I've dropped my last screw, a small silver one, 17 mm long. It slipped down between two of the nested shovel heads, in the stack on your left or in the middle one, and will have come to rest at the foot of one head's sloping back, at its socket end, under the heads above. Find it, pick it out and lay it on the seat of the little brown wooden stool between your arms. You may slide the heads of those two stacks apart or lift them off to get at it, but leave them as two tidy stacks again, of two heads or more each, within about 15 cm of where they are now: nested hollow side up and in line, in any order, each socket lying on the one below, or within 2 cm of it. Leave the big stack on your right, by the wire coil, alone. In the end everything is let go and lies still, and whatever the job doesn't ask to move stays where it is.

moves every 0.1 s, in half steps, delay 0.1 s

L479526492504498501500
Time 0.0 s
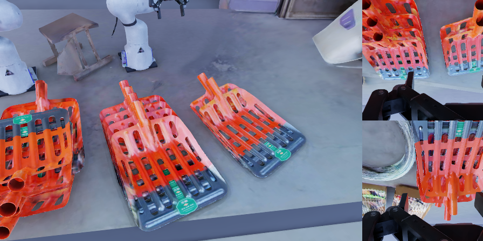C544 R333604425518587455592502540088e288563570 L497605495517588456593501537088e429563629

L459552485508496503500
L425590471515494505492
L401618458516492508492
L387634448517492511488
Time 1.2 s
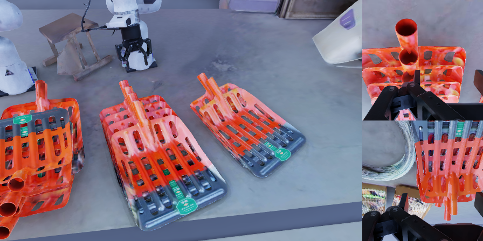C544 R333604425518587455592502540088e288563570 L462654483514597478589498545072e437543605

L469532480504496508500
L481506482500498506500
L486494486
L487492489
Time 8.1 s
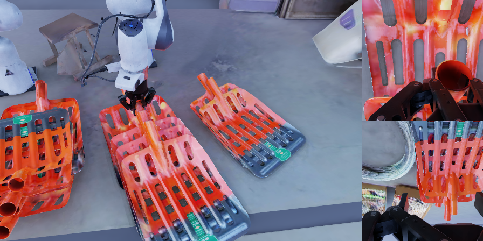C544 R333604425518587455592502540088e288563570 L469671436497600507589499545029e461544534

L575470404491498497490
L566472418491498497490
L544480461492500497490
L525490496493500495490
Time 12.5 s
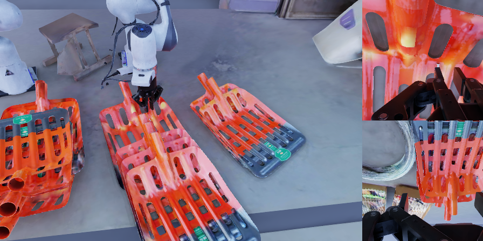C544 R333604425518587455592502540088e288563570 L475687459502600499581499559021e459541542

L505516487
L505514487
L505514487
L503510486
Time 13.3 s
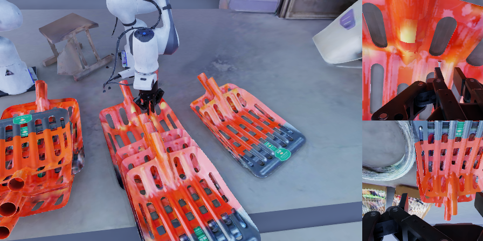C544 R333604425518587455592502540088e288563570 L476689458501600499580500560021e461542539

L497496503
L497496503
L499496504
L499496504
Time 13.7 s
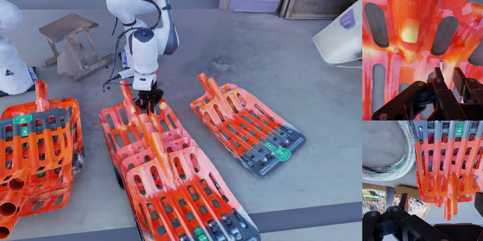C544 R333604425518587455592502540088e288563570 L476689457501600499580500559021e461542539

L501496504
L501496504
L501496504
L499496504
L502510501
L504522495500504500500
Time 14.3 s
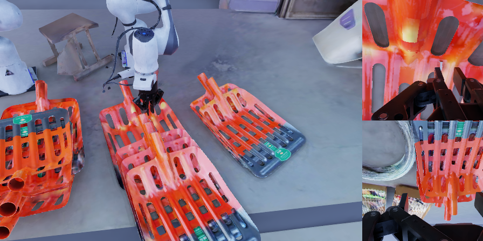C544 R333604425518587455592502540088e288563570 L476689457500600499580500560021e461542539

L504524495
L505534491
L507538488
L508540484499504497500
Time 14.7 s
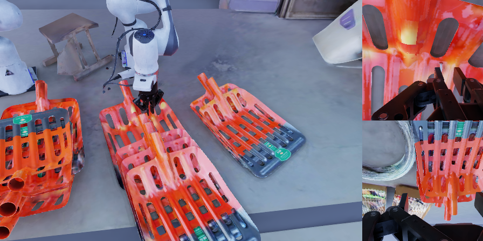C544 R333604425518587455592502540088e288563570 L476690458500600500581500559021e461543538

L510536484
L512534485
L512532485
L511532487
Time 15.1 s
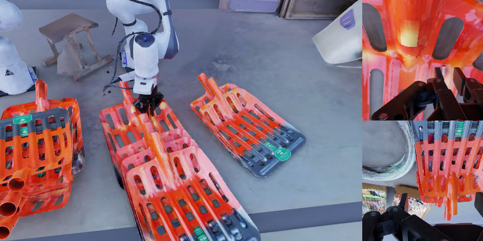C544 R333604425518587455592502540088e288563570 L476694457499600500581501559021e462544535

L511532487
L510528489
L509524488
L509518488
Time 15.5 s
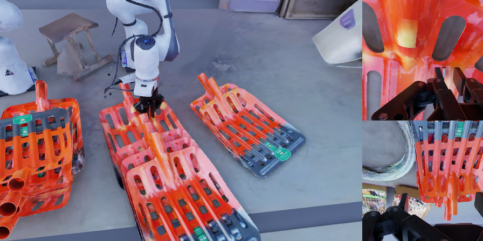C544 R333604425518587455592502540088e288563570 L476696457499600500581501558021e463545534

L509516488
L509514488
L509514488
L506514489
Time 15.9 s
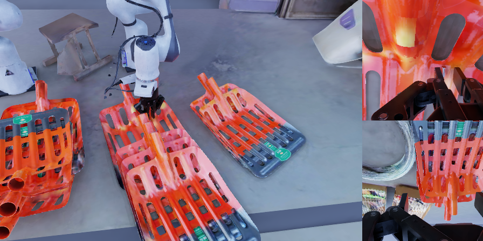C544 R333604425518587455592502540088e288563570 L477696457500600499582500557021e464546533

L501512492
L498508495
L497502497
hold
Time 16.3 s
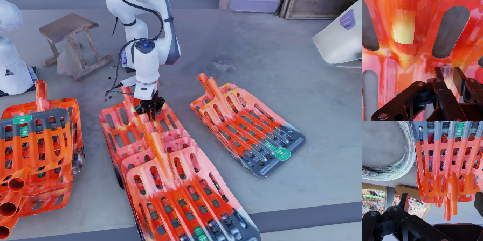C544 R333604425518587455592502540088e288563570 L477698456501600499582500557021e464547531

L499494502
L501496503
L501496504
L501496504
L501496504
L501496504
L501496504
L501496504
L501496504500500500479
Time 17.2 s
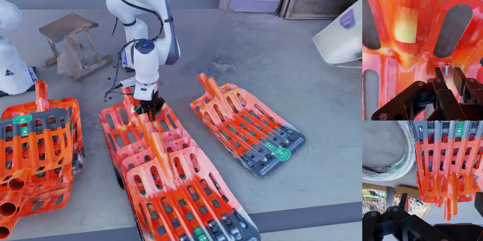C544 R333604425518587455592502540088e288563570 L477698455501600499582500557021e464547531

L501496504500500500479
L501496504500500500481
L501496504
L500500500500500500500
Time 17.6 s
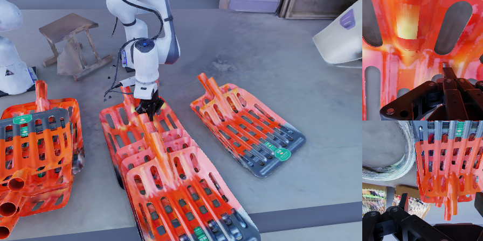C544 R333604425518587455592502540088e288563570 L477697455501600498582500557000e464546531

hold
hold
hold
L501480498500500500514
L501458496500500500508
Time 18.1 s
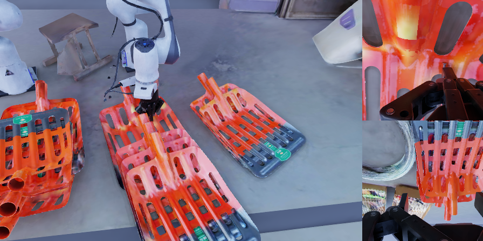C544 R333604425518587455592502540088e288563570 L477697455501600498582500557001e464546532

L504442495500500500517
L503430497502500501506
L501444498501500503510
L496464501
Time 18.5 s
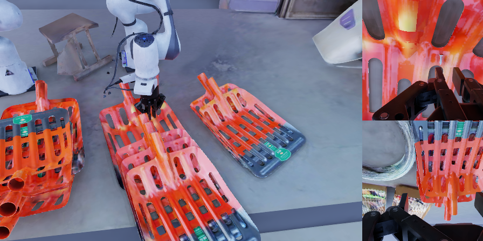C544 R333604425518587455592502540088e288563570 L479690454503600498582499558019e462544535

L491484501
L490496503
L490500505
L490500505
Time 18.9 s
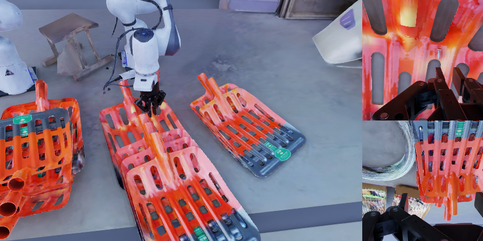C544 R333604425518587455592502540088e288563570 L479688453503600497582499558019e461543538

L492500504
L497498501
hold
hold
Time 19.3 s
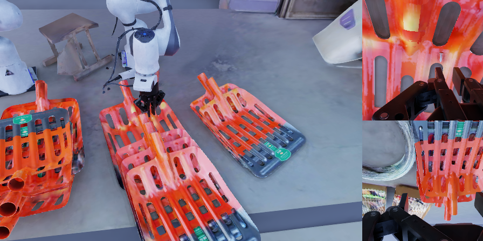C544 R333604425518587455592502540088e288563570 L478688454501600498582500557019e461543538

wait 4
L497512501
L495524502502502501500
L492528504
L492536504
L492544504
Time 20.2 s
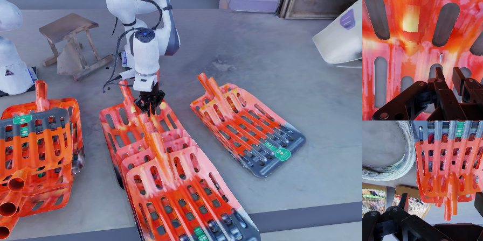C544 R333604425518587455592502540088e288563570 L477688454501600499582500557019e462543537

L493546502504502501500
L492544499
L494544494
L497542490
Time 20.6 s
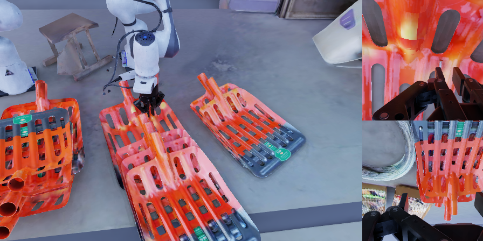C544 R333604425518587455592502540088e288563570 L477691456500600501582500557019e462544536

L498540489
L498540487
L500536487
L500532487
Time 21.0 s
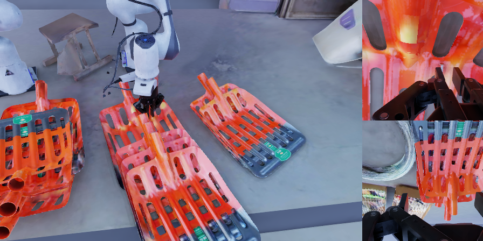C544 R333604425518587455592502540088e288563570 L476693456499600501582500557019e463544535

L501528485
L501526485
L503524486
L502522488
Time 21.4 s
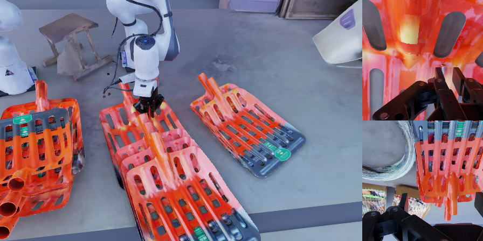C544 R333604425518587455592502540088e288563570 L476695456499600501582500557019e463545533

L503518492
L502510494
hold
L500496500
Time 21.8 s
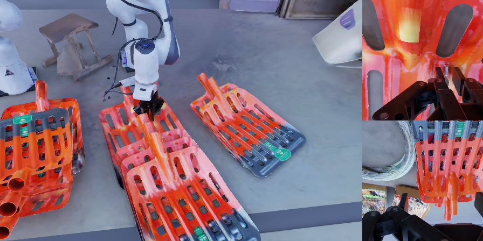C544 R333604425518587455592502540088e288563570 L476698454500600501583500556019e464547531

L499492502
L501494504
L501494504
L501494504
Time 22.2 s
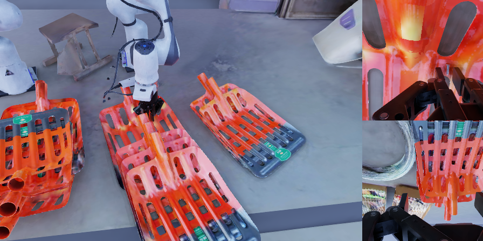C544 R333604425518587455592502540088e288563570 L476698454500600500583500556019e464547530

L501494504
L501494504
L501494504
L501494504
L501494504500500500491
L501494504500500500491
L501496504500500500492
L500496506
L500498506
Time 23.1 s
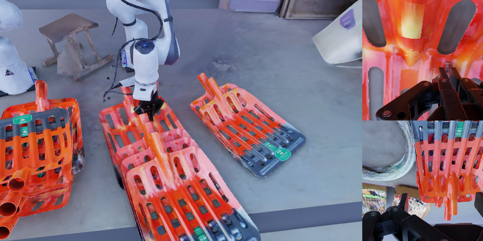C544 R333604425518587455592502540088e288563570 L476697454500600500583500556010e464547531

L500500506
L499500504
hold
hold
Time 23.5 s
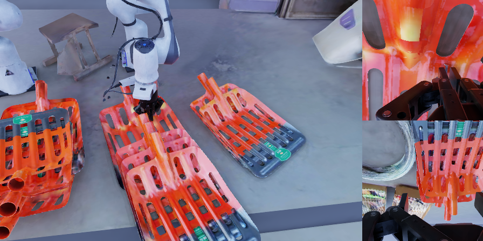C544 R333604425518587455592502540088e288563570 L476697455500600500583500556010e464546531

hold
L500500500500500500490
L500500500500500500490
L500500500500500500491
